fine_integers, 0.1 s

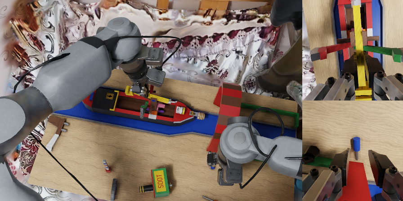R 375 -135 197, 10 5 -99, 0 100 5, 30. L 571 88 278, -2 -16 -99, -99 17 0, 10. Camera 106 59 1290, 40 1 -92, 3 -100 0
37498,-13479,19727,-13,30361,749,2967,57103,8771,27782,19482,-23043,1572,985

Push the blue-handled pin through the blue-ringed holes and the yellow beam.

37669,-13605,19288,-414,30258,382,2884,57104,8769,27795,19482,-23050,1566,0
